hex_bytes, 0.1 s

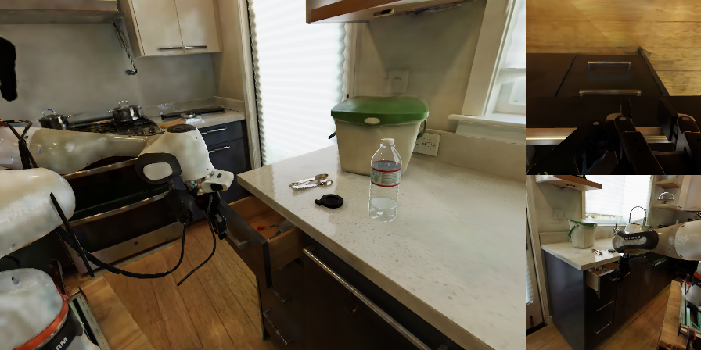R -172 470 654, 11 99 9, -53 -2 85, 32. Camera 380, -3 40 92, 100 8 0

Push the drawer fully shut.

75480282A8097C7801A73
